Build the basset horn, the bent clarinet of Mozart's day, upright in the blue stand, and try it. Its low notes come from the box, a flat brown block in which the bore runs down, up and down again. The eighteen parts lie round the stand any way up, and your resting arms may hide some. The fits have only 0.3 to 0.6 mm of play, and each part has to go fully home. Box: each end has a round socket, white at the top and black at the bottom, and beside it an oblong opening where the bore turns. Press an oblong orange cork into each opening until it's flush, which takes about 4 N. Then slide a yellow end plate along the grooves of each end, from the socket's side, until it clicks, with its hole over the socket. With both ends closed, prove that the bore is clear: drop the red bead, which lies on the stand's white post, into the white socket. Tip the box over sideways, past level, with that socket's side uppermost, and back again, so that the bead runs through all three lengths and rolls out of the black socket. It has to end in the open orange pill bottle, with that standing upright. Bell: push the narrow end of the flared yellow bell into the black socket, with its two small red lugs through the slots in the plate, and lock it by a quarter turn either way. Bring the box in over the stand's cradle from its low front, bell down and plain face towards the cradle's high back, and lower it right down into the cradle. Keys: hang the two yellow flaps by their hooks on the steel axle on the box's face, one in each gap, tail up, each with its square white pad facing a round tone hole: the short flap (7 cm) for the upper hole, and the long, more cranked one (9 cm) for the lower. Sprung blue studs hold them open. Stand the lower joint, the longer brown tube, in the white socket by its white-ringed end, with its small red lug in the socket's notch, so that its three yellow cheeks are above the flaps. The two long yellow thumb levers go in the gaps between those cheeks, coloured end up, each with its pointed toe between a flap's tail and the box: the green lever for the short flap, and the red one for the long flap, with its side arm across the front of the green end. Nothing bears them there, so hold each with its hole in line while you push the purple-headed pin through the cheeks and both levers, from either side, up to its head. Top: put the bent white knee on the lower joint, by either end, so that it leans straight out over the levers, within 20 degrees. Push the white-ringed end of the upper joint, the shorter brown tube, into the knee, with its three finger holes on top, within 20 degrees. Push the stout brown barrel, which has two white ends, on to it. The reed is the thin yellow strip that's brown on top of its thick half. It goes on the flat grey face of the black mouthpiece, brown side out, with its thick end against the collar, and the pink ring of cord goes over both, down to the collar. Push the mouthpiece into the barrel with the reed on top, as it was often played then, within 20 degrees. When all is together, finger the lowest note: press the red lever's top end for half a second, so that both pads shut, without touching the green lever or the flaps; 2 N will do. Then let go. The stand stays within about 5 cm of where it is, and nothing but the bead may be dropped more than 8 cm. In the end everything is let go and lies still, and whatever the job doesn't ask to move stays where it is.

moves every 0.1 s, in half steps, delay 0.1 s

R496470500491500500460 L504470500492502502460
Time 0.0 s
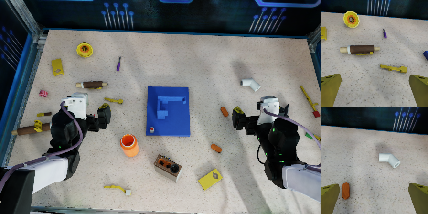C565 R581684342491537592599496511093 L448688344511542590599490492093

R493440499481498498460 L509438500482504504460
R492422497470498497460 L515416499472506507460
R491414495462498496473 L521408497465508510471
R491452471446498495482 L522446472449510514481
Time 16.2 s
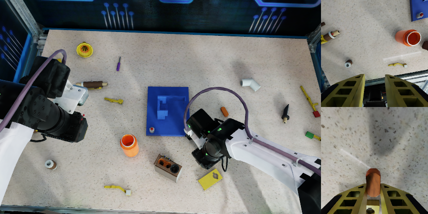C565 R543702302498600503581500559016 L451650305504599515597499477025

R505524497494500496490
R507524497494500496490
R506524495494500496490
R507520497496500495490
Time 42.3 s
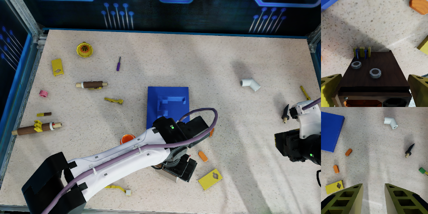C565 R586652306487582556597500523028 L513688292503600497588496453090

hold
hold
L498500501501500502460
L498500501500500500460
L500500500500500500460
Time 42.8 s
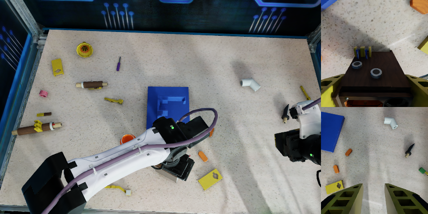C565 R586652306487582556597499523028 L513689292503600497588496453075

L498500501500500500460
L499500498500502500460
hold
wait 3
R500500500500500500540 L500470500
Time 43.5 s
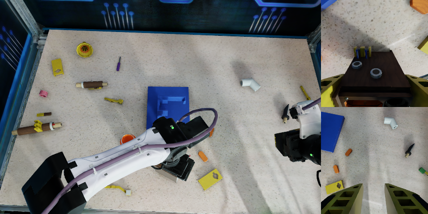C565 R586652306487582556597499523028 L513689292503600497588496453076

R500500500500500500540 L502440499501500497490
R500500500500500500540 L503432501
R500500500500500500522 L519430515514508489490
R500500500500500500513 L531440527527516483490
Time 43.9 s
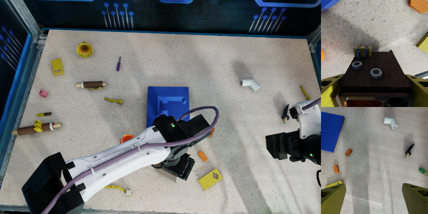C565 R586652306487582556597499523081 L513685292502600497588496453076

L541448538539522479490
L555446549548526475490
L560444555555526471490
L560444560559526471490
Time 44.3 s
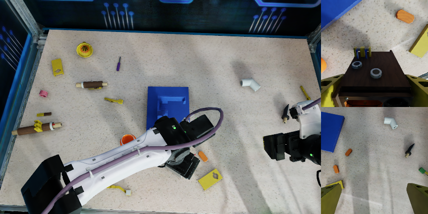C565 R586652306487582556597499523088 L517684295508600506584497446076

L558440561561524471490
L564430564565524469490
L569422565567522468490
L571414565568520467490
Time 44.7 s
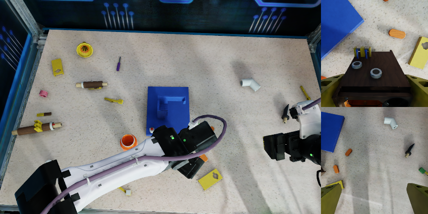C565 R586652306487582556597499523088 L522685300516596523577503436076

R477484511492504511500 L570408562568516465490
R452470521484510521500 L567402561569514464490
R455470522484510521500 L555404554558508468490
R444476518476516525500 L554398552560506467490
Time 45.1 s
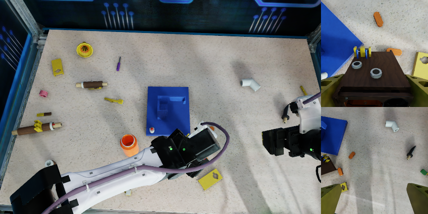C565 R583648309484582556597503522088 L528684305526588540570512430076

R437484508469520528500 L555392549560506464490
R443486505472516525500 L548394544555504467490
R439488507467520525500 L547386542556502464490
R432492502461524525500 L547378542561500462490
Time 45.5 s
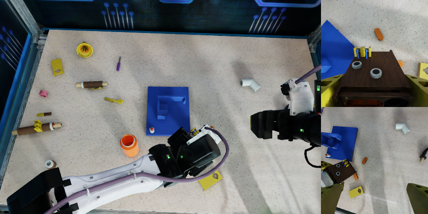C565 R574643313479584550598516516088 L531683308532579552567520428076

R436494500467520523500 L540382536555498462490
R432498497464522522500 L536376534557496462490
R428500493459524522500 L534368535560494458490
R430500494462520518500 L528368531556494460490
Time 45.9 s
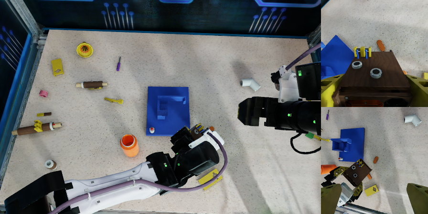C565 R564640316474587543596527505088 L534682309538568563566528430076

R425506492459522517500 L522362527557492457490
R422512484457524516500 L518356524558490454490
R425510483458522514500 L515358522553488454490
R422516480457522512500 L506356517553486454490
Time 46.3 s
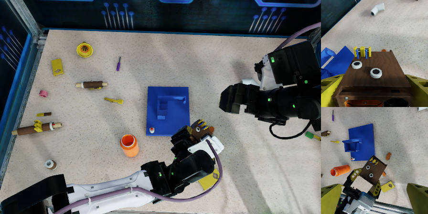C565 R552637318470589534594534493088 L535679310542554573566536435076

R419520475454526511500 L495352513554484452490
R423522473457524507500 L490356511552482451490
R428528470459522507500 L479356508549480450490
R443532470461520503500 L477356507546480449490
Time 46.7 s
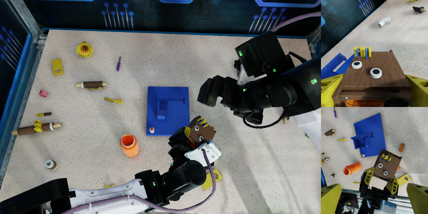C565 R540637318468591526591538480088 L533675310544538581570542442076

R450532471465516501500 L470360503543480451490
R457530474470514501500 L475362503539480452490
R469534477475510499500 L474370501535482452490
R479536479479506499500 L476376501529482455490
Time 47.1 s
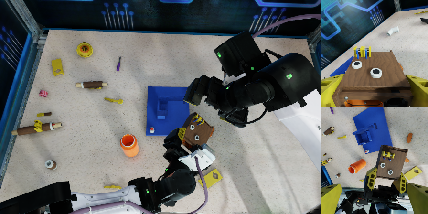C565 R533639317467592520588537470088 L530670310543524587575545451076

R484538481481504498500 L473386500526484457490
R486542485483502497500 L475390499523486460490
R482544486483500497500 L475394499523486460490
R481542489487500500500 L474398497521486461490
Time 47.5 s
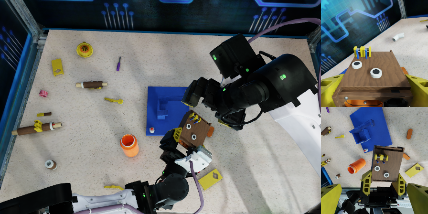C565 R532641316468593517587536467088 L527667309541516590579544457076

R480538490488500499500 L479402497519488462490
R481534489488498499500 L481406498516490464490
R483524488489498501500 L487410500515490466490
R486522489489498501500 L489412501513492467490
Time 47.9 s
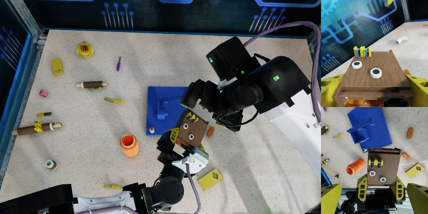C565 R532644317469593517587535467088 L525665309539511591581543460076

R486524489488498499500 L491414500511492468490
R488524488488500499500 L491418500512494470490
R488524488490500498500 L493424499510494471490
R491520491490500498500 L496442502508496476490
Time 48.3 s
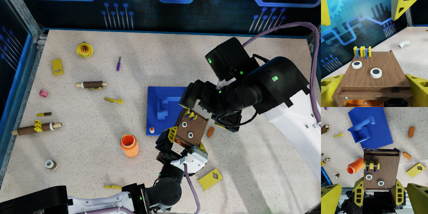C565 R531644316468594515587535466088 L524660309538507592584540463076

R495514498 L501466502506498484490
R498506501 L505480502503500492490
L507488501
R504496498 L507494501
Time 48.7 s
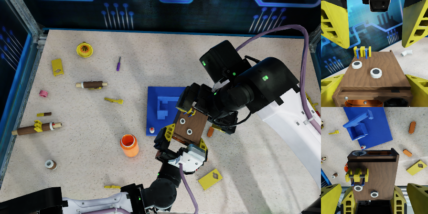C565 R529647315469594512588533465088 L523655309536501593588534466076

R504496498 L507496501
R504496498 L504498500
R504496498 L504502500
R504496498 L504502498
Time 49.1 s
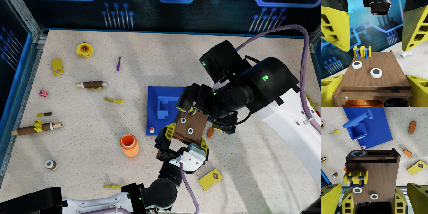C565 R529647315469594512588533465088 L524654309536500593588533466076

R502496499 L504504498
R502496499 L504504498
R502496499 L502504499
R502496499 L502504499
R502496499 L502504499
R502496499 L502504499
R502496499 L502504499
R496510502
R493520503
R489528505
R486532507
R485526510504500500500
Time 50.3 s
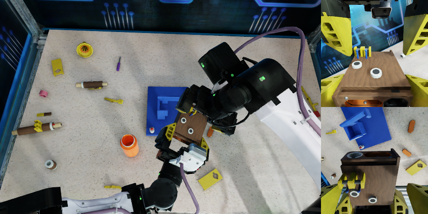C565 R530649315470595510588532464088 L524654309536500593588533466076

R485516510505500502500
R486516509507500501500
R487518511507502501500
R486522509
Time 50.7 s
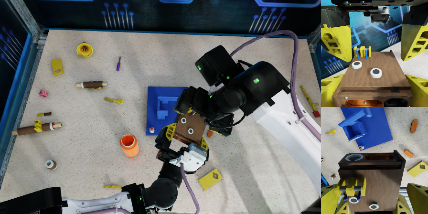C565 R528652315469595510588532465088 L524654309536501593588533466076

R487518511507502501500
R489510510507500501500
R493506508507500501500
R495504507506500499500
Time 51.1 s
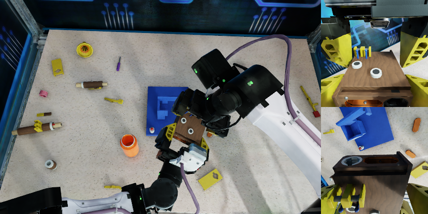C565 R527654315469595510588532464088 L524654309536501593588533466076

R495504507
R496504506
R496504506
R498504505
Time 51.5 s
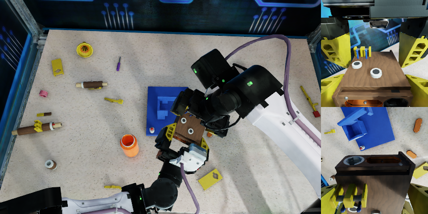C565 R526654316469594511588533465088 L524654309536501593588533466076

R500504504
R502500504
R502498504
hold
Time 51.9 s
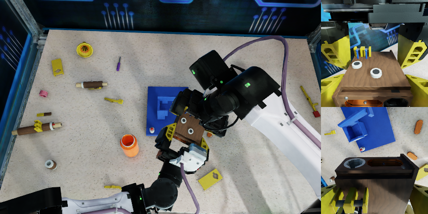C565 R526655316469594512588533465088 L524654309536501593588533466076

hold
hold
R500498500501500502460
R500498500501500502460
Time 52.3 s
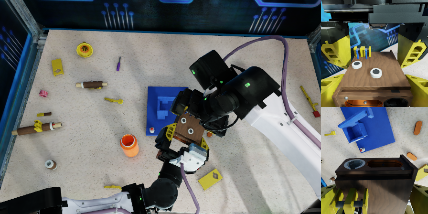C565 R526655316470595513588533465082 L524654309536501593588533466076

R500498500501500502460
R500498500499500503460
R500498500499500503460
hold
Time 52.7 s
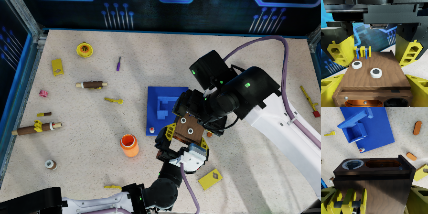C565 R526655316470595513588532465076 L524654309536501593588533466076

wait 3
L501502502500500500514
L501500502500500500511
L496500491500500500509
R497496499 L491506482
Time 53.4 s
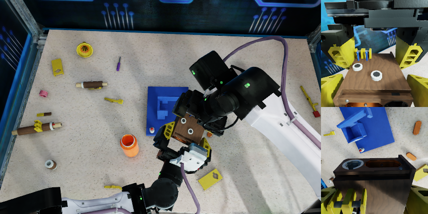C565 R526655316470595512588532465076 L524653309536500593588533466086

R497496499 L483508470
R497496499 L477508467
R498494501 L469510468
R496494502 L470510470
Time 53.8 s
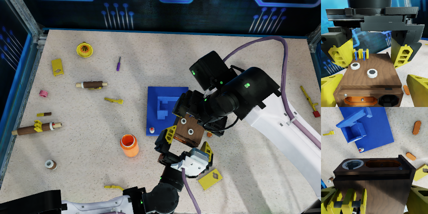C565 R527656316470595512588532465076 L525653306537500593588532465086

R496494502 L470510474
R496494502 L471512476
R497494504 L469512477498496505500
R497494504 L471512476498496505500
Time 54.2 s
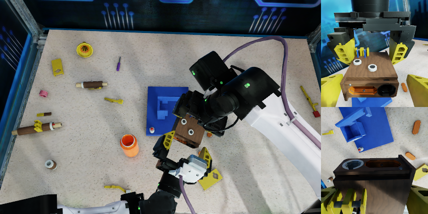C565 R527656316471595512588532465076 L524653302537499593588532465086

R497494504 L472514483498496505500
R496494502 L474518488499496507500
R497496504 L475520494499496507500
R497496504 L477520493499498507500
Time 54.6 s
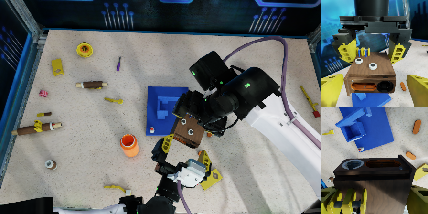C565 R527656316470595512588532465076 L523652300537499593588531465086

R497496504 L478520495499498507500
R497496504 L478520495499498507500
R498496501 L482514495498498505500
L487502500
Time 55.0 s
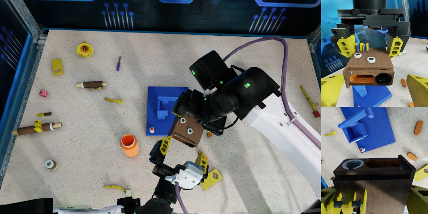C565 R526655317469594513588533465076 L522654299538500593587533464086

R503498496 L490498503
R503500496 L495504503
R505500496 L497510504
R505502496 L499510503
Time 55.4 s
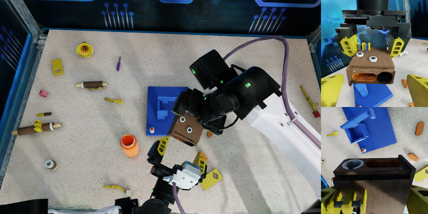C565 R526655317469594514587534465076 L521653299537500593588532465086

R504504494 L499508503
R504502494 L499506503
R504504494 L501504502
R505502496
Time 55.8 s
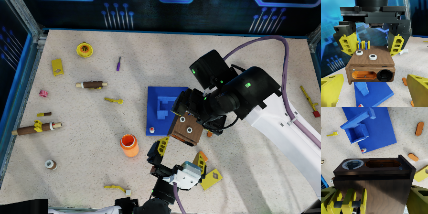C565 R526655317469594514587534465076 L520654299537501593587533465086

R505502496
R505502496
R503502496
hold
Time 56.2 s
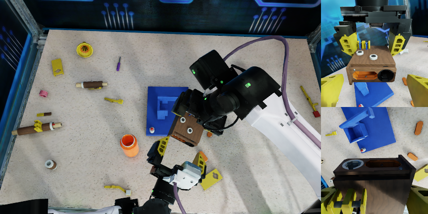C565 R526655316469594513588533465076 L520654299537501593587534465086

hold
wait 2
R516474501503498501490
R531450505505496502490
R559446507516490501490
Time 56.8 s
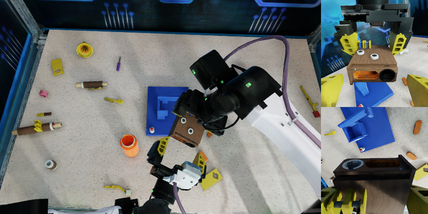C565 R527653316470594513588533465076 L520654299537501593588533465086

R581458507521484499490
R587476500522480494490
R589498495522476490490
R585514497522474485490
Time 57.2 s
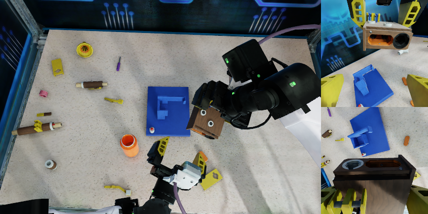C565 R539643318467591523588539473076 L521654299537501593587533465086

R575522499522474485490
R573516505528474484490
R575512508532472484490
R565510511531474485490
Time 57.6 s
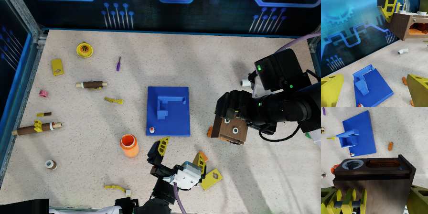C565 R553644314470591528592535484076 L521654299537501593587534465086

R567512510533474482490
R569516509534472479490
R558520510530478479490
R562520508531478476490
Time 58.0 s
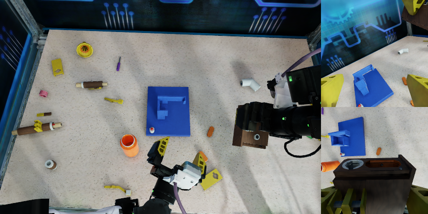C565 R565644311473589536595530497076 L521654299537501593587534465086

R563522507534476473490
R559524512528480475490
R554522510527482474490
R545520516525482474490
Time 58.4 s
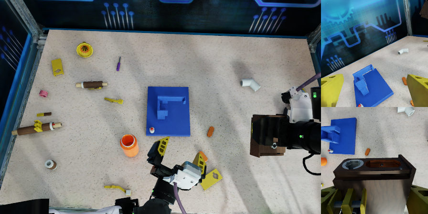C565 R574646307477587544597521509076 L521654299537501593587534465086

R543524515524484475490
R541522516521488479490
R528516522516490483490
R525514524515492484490
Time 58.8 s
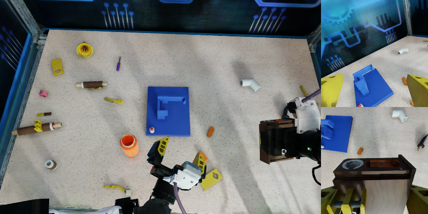C565 R580649304481585549598513517076 L521654299537501593587534465086

R523514524515494484490
R524518522513494485490
R526516521513496485490
R526516521513496485490
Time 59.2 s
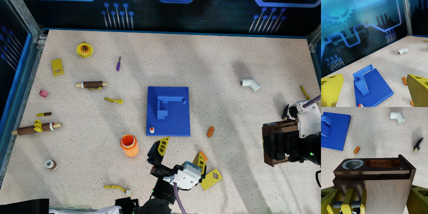C565 R582650303482584551598508521076 L521654299537501593587534465086

R526516521513496485490
R522514523512498488490
R518512524511498490490
R514510529509500491490
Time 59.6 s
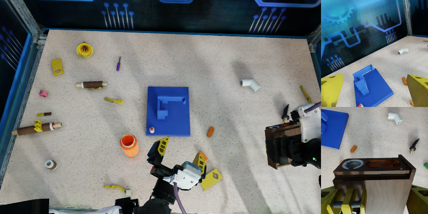C565 R584651302484583553597504523076 L521654299537501593587534465086

R514510529507500492490
R511510528507502492490
R511510528508502494490
R510508526506502495490
